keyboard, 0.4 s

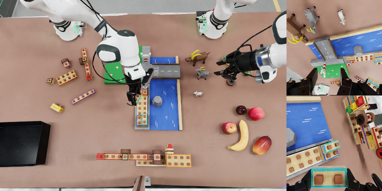R -51 856 276, 9 84 -54, -30 -49 -82, 64. L 342 724 387, -52 82 23, -32 7 -94, 49. Camera 1047, -2 94 33, 100 2 0

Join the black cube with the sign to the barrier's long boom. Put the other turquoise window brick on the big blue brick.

R> a3 f22 s39 i14 q8 l2 x40 L> d15 r4 k1 l1 x1
